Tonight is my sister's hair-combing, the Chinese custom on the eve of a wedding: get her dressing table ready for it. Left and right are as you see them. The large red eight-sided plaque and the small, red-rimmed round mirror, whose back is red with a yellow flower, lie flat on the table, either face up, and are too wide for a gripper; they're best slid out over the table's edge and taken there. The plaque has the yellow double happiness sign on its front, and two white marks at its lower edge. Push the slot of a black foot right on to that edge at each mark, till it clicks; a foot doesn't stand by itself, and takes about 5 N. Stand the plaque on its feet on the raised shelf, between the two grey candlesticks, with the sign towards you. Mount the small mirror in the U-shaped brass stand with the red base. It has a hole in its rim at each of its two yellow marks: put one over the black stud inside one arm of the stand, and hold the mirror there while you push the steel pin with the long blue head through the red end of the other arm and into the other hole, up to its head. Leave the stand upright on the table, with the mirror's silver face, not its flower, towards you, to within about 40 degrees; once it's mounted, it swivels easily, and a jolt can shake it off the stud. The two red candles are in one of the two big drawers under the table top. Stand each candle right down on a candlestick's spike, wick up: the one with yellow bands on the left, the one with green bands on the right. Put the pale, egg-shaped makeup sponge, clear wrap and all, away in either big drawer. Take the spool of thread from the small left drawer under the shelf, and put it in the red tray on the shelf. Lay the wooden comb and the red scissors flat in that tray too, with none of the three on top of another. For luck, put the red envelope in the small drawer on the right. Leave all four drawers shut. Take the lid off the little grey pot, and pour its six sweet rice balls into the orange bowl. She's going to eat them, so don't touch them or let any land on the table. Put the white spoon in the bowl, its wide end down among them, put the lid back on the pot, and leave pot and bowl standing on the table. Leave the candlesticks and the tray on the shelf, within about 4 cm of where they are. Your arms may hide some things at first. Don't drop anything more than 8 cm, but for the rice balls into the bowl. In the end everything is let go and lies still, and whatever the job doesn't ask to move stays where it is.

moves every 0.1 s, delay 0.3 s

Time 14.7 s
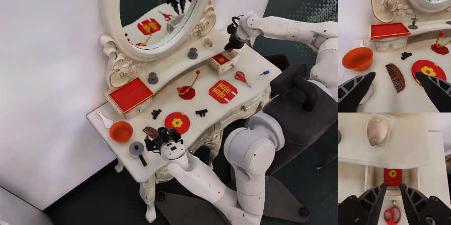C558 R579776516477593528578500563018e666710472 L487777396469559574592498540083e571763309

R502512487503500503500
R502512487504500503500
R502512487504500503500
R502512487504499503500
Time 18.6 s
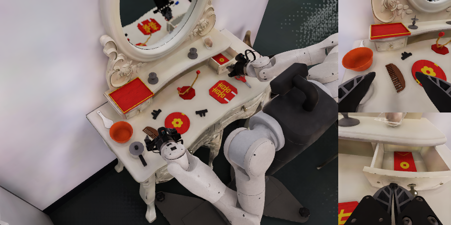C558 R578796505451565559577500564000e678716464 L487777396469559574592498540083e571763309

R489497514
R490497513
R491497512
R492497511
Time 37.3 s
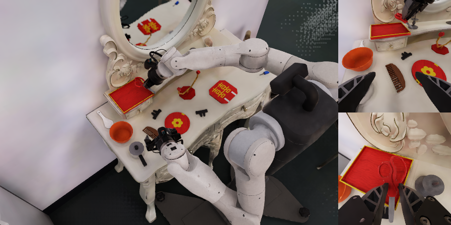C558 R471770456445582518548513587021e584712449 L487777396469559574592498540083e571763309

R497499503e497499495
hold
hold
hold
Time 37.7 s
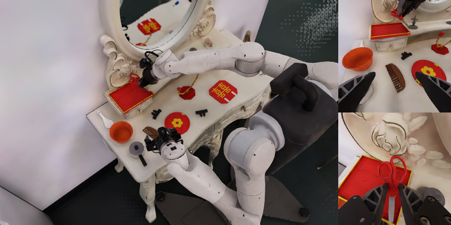C558 R466769458444579525550508586021e580710443 L487777396469559574592498540083e571763309

hold
R501503501
R501505501
R501507500
R501507500
R501507500
R501507500
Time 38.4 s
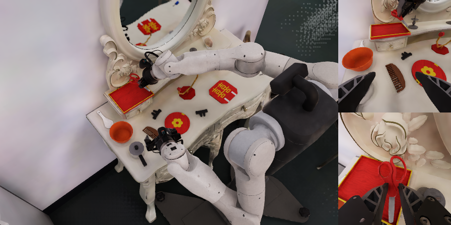C558 R466770458444579526551508586021e580711443 L487777396469559574592498540083e571763309

R500505499
R500505499
R500506499
R501507500
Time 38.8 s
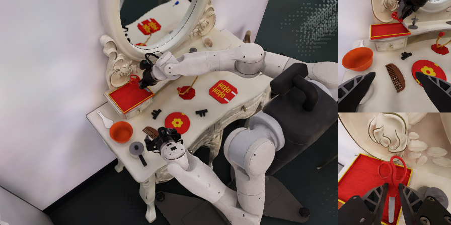C558 R466772459444579526551508586021e580712443 L487777396469559574592498540083e571763309

R501506499
R501506499
R501507499
R501507500
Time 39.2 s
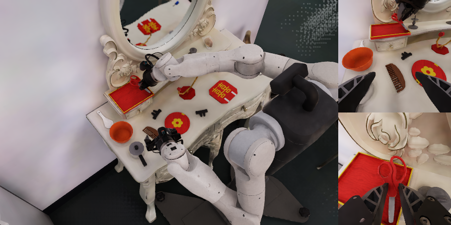C558 R466773459444579526551508586021e580712442 L487777396469559574592498540083e571763309

R501505500
R500503499499500500514
R500502499499500500511
R500501499500500500509
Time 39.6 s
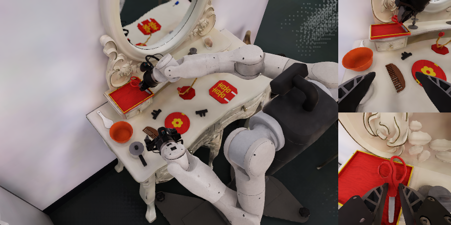C558 R467775459444579526551508586021e580713442 L487777396469559574592498540083e571763309

R500501498
R500501498
R500502498
R500502498
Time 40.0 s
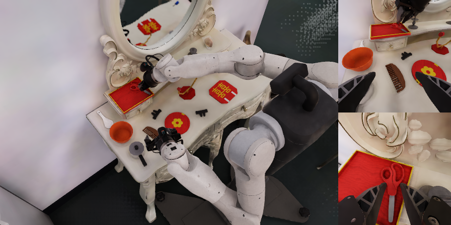C558 R467775459444579526551508586031e580713442 L487777396469559574592498540083e571763309

R500501499
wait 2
R501483500500500500534
R501466500500500500534
R498470500500500501521
R498488499
hold
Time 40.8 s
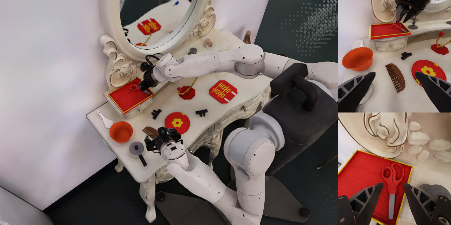C558 R467772459445579526551507586051e580712443 L487777396469559574592498540083e571763309

hold
R499498499500499500500e500499500
R497493500503497501500e501496503
R495485503507495503500e504493507
R495480504511492504500e507490512
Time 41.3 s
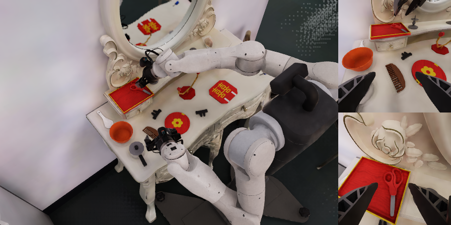C558 R467767459444579526551508586063e580709444 L487777396469559574592498540083e571763309

R495477502514489505500e509486515
R497476499516487505500e511483517
R501479496518484504500e513480518
R506483493519482503500e516478519
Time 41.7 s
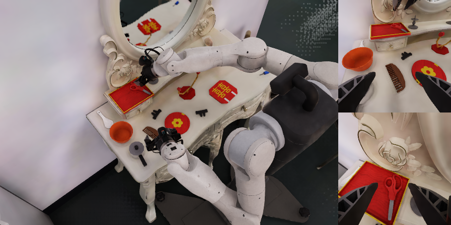C558 R465761459438573529543500590063e582706447 L487777396469559574592498540083e571763309

R513490490519481502500e518476519
R521499487518479500500e521474519
R530509485516478497500e523472518
R539517485514478494500e525472517
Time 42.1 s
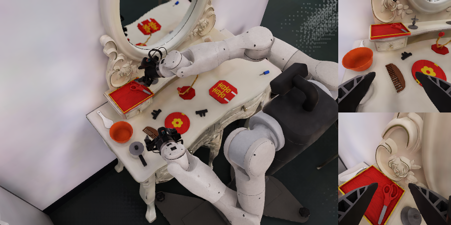C558 R466753457427561530522479595063e587699454 L487777396469559574592498540083e571763309

R549524484512479492500e527472515
R558529483510479491500e528473514
R566532482507480490500e530473512
R571533482504482489500e530475510
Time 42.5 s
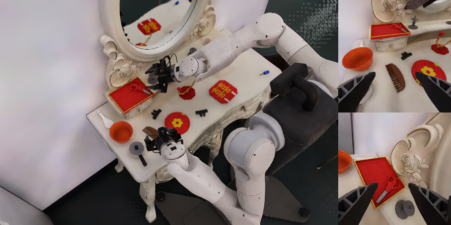C558 R478757451421559519491458590063e597688462 L487777396469559574592498540083e571763309

R573531480501483488500e529477508
R573527478499485489500e528480506
R570522477497487490500e527482504
R566518475496489490500e524485503
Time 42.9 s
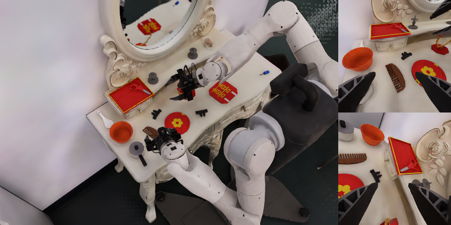C558 R505770443427568503461455580063e608678466 L487777396469559574592498540083e571763309

R557513477496491492500e521488502
R546508479496493494500e517491501
R534505484496495496500e513493500
R519502491498497498500e508496500
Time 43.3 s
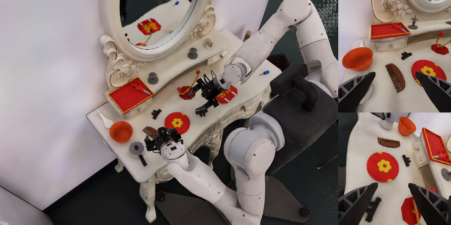C558 R532778434438577487441464573063e618672468 L487777396469559574592498540083e571763309

R508501497e503498500
R502500500
hold
hold
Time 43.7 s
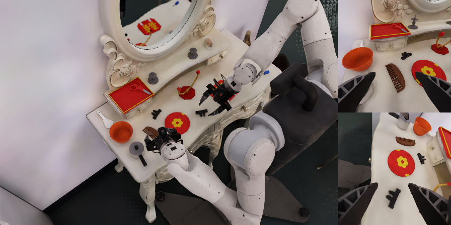C558 R543780428443579480435470570063e623669468 L487777396469559574592498540083e571763309

hold
R498501502500499500500e499500500
R494503509500495501500e497501500
R490507519502491502500e495501499
R490513531504486501500e492502499
R496517540506481499500e490503498
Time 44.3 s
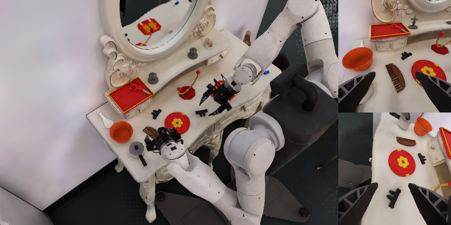C558 R543780429443579479433470568063e623669468 L487777396469559574592498540083e571763309

R507521552510478496500e489503498
R521524561513474491500e489503498
R535525569515473486500e488504498
R544521577516474483500e488504498
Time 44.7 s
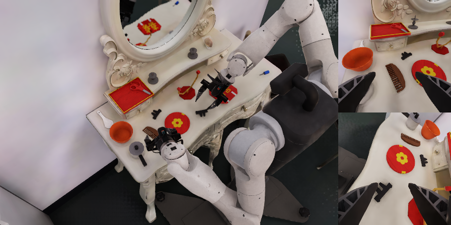C558 R541785440449581470419467548063e620670468 L487777396469559574592498540083e571763309

R550513578516476481500e490504498
R548505574515481481500e492503498
R539499560513486484500e493502498
R524498538508492490500e495501499
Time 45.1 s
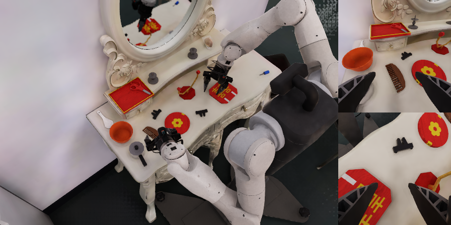C558 R554793463475593471403477510063e616671467 L487777396469559574592498540083e571763309

R509499515503497496500e498501500
R502501503
hold
hold
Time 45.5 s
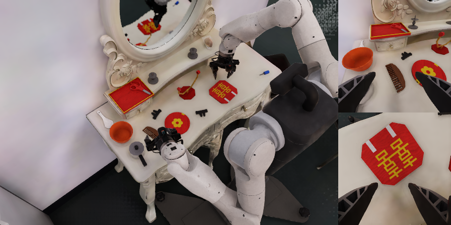C558 R570794488502599486401500486063e613672466 L487777396469559574592498540083e571763309

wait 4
R500506500
R501512500
R501515499
R501515499
R501512499
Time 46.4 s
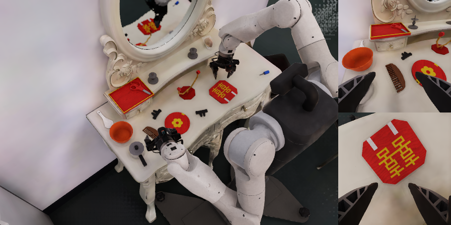C558 R570795488502599487401500486063e613672466 L487777396469559574592498540083e571763309

R501510497
R500509495
R498506491500496500500
R495503486499492500500
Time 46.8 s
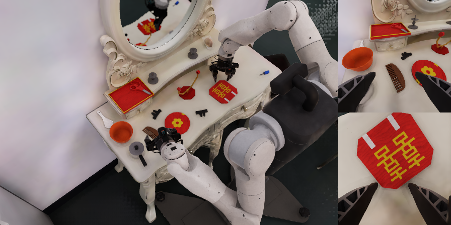C558 R571801488502599486401500486063e611676467 L487777396469559574592498540083e571763309

R494500488499492500500
R493500488500491500500
R493500487500489501500
R492499488499490501500
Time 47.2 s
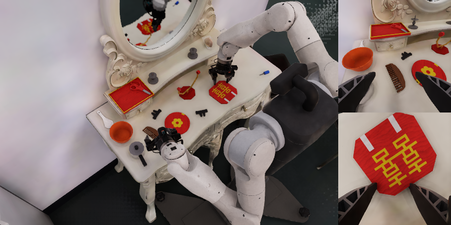C558 R569803485503599487402501479063e609677467 L487777396469559574592498540083e571763309

R494499489499491500500
R492499487500489500500
R494500487500490500500
R494499487499490500500
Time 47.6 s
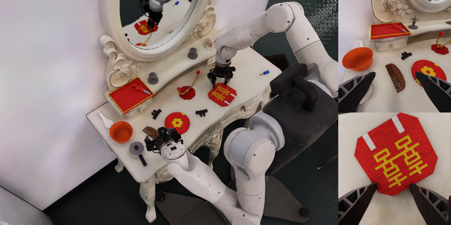C558 R567803481505599487406500466063e607677465 L487777396469559574592498540083e571763309

R495499487499489500500
R495500487499491500500
R496500486500491500500
R496500485500489500500
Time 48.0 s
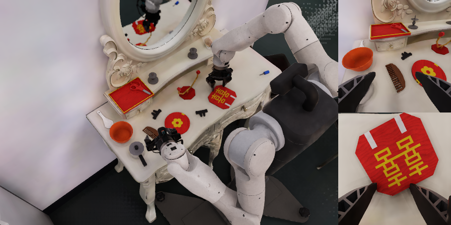C558 R565803477507599488411500454063e605676464 L487777396469559574592498540083e571763309

R496499486499490500500
R497499487499490500500
R498499486500489500500
R498499485499490500500
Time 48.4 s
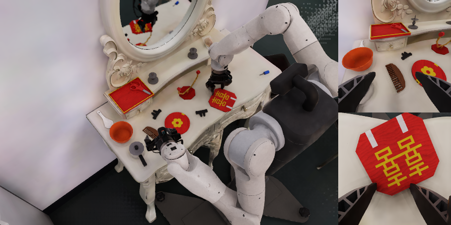C558 R563803472508599490419501441063e603676462 L487777396469559574592498540083e571763309

R498499485499490500500
R499499485500489500500
R500499486500491500500
R500499487499491500500
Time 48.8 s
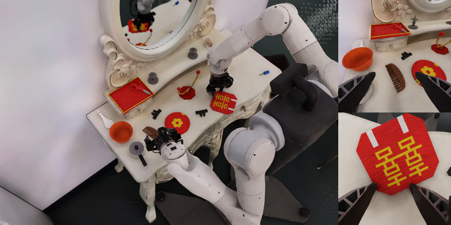C558 R562803466510599491430500429063e601675461 L487777396469559574592498540083e571763309

R500499486499490500500
R501500484500489500500
R501500485500489500500
R501499490499494500500
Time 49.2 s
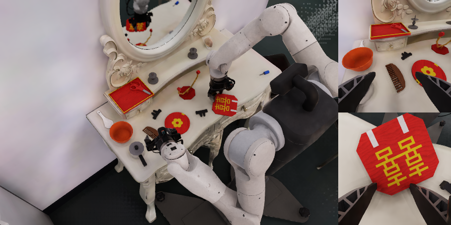C558 R562803461511599492441500419063e600674459 L487777396469559574592498540083e571763309

R501499496
hold
R499495500
R497491501
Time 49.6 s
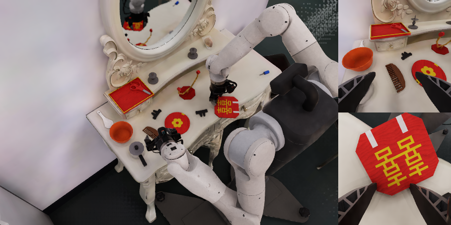C558 R562803457512599493450500413063e599673458 L487777396469559574592498540083e571763309

R496474502
R497460502
R497471502
R499490501
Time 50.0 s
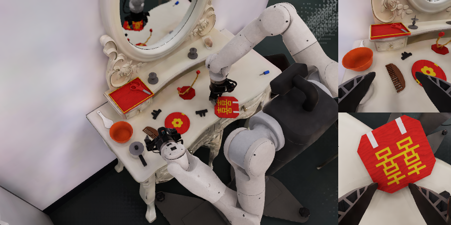C558 R562800457513599493451500413063e599671458 L487777396469559574592498540083e571763309

R502500499
hold
hold
hold
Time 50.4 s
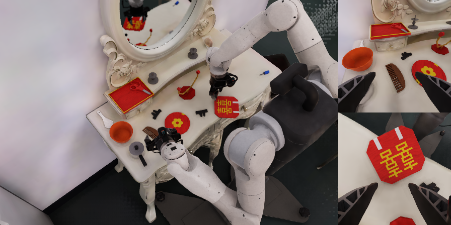C558 R561792457512599493450500413063e602665456 L487777396469559574592498540083e571763309

L500499500500500500475
L500497500500500500475
L500497500500500500485
L500498500
hold
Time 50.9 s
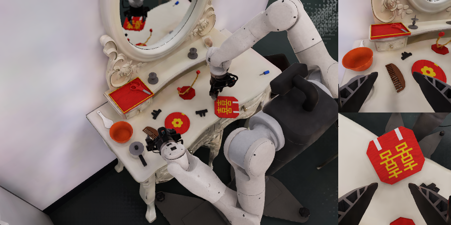C558 R561792457512599493450500413063e602665456 L487777396469559574592498540067e571763309

hold
L499499500500501501500e498500499
L497500498498502503500e495498495
L493502495495503506500e490495489
L489504492493505509500e485492484
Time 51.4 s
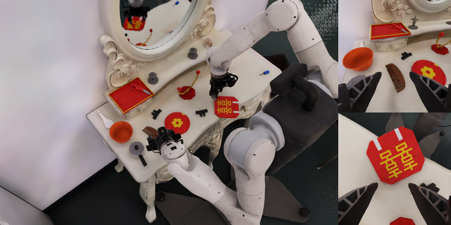C558 R561792457512599493450500413063e602665456 L487776396469559574592498540059e570763308

L487504491491508511500e480489480
L484505489488510513500e474485477
L482504489487512515500e470481475
L481503490486514516500e467477475
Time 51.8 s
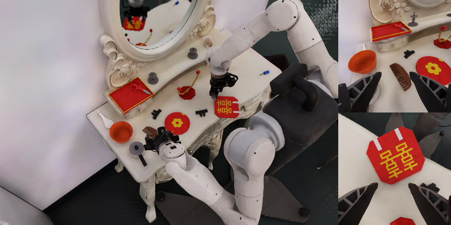C558 R561792457512599493450500413063e602665456 L484776394467561572594511533059e566760304

L480502491484516518500e464472475
L481500494483518519500e461467477
L483500497483521518500e459463481
L486501500483523518500e457459485
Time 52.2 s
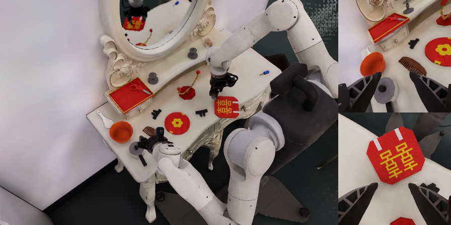C558 R561792457512599493450500413063e602665456 L477777390466567566592536511059e553752294

L488501503482525518500e456455490
L491502506481527517500e454453498
L493503509481529516500e455453505
L497504511481530515500e457452512
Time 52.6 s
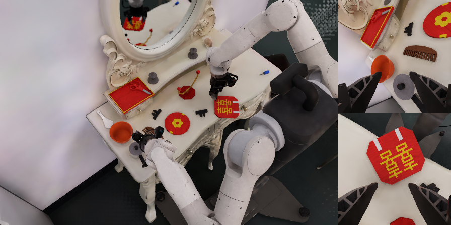C558 R561792457512599493450500413063e602665456 L470776390467573560576558471059e536736287

L501507513481530514500e459453518
L505508514481531513500e462455525
L509511513481531511500e465457530
L511513512482530509500e469460535
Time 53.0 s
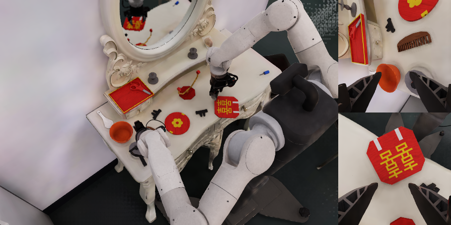C558 R561792457512599493450500413063e602665456 L469777394473580553546559434059e520719288

L513514512482529508500e473465539
L514513510482528507500e477468541
L514513509484527506500e482473541
L514513507485524505500e486478540
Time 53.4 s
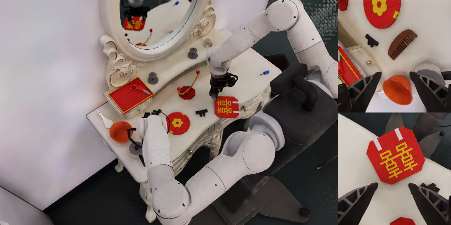C558 R561792457512599493450500413063e602665456 L473781401481590539495538408059e504700302

L514513505486522504500e489482538
L512511504487519503500e492486535
L510509504490516502500e495490530
L508508503492513502500e497492524
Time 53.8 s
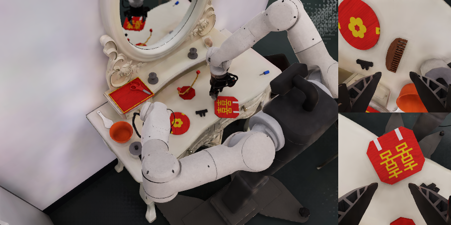C558 R561792457512599493450500413063e602665456 L479786405485596525461518410059e497689317

L506506502494509502500e498495518
L503504500496505501500e499498511
Le500499504
hold
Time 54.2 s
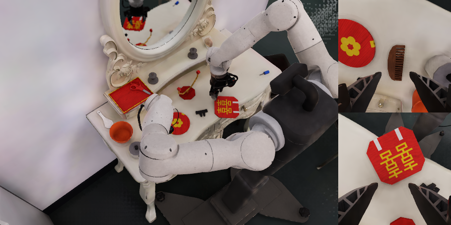C558 R561792457512599493450500413063e602665456 L484790406487598513439502421059e494684329

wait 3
L499506501
L498511501
L498512501
L498510501
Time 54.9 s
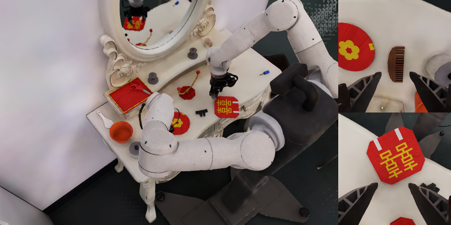C558 R561792457512599493450500413063e602665456 L484791407487598511436500423059e494684332

L498509501
L498508501
L499507502
L499507502
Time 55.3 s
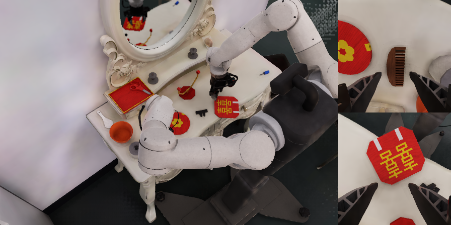C558 R561792457512599493450500413063e602665456 L484795407487599511436500423059e493685334

L499506502
L498505501
L499503501
L499503501
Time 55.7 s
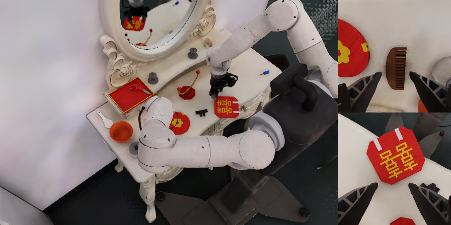C558 R561792457512599493450500413063e602665456 L483798407487599511436500423059e493686336

L499504501
L499504501
L499504502
L499505502
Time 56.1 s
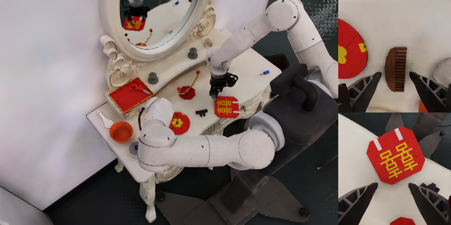C558 R561792457512599493450500413063e602665456 L483800407487599511436500423059e493687337

L499505501
L500504501e500496507
L499504501e501495508
L498504501
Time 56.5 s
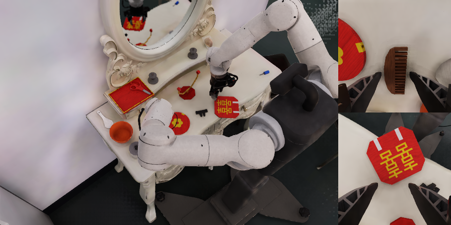C558 R561792457512599493450500413063e602665456 L483802408487599511436500423059e493688339

L498503501
L500502500500500500460
L501502499500500500460
L501500499500500499460
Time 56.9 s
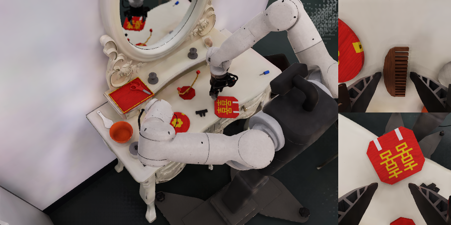C558 R561792457512599493450500413063e602665456 L482803408487598511436500423059e493687341

L501500499500500499460
L501500499500500500460
L501500499500499500460
hold
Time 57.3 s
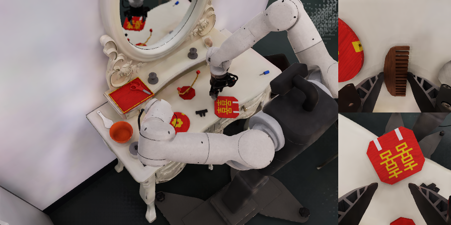C558 R561792457512599493450500413063e602665456 L482803408487598511436500423044e493687341

hold
hold
hold
hold
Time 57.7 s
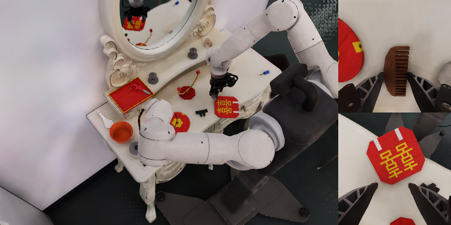C558 R561792457512599493450500413063e602665456 L482803408487598511436500423044e493686340

hold
L497478502500501500490
L494456503500502500490
L481448513501505500490
L474453517501507499490
L465456523501506500490
L464459525501506500490
L472473520501504500490
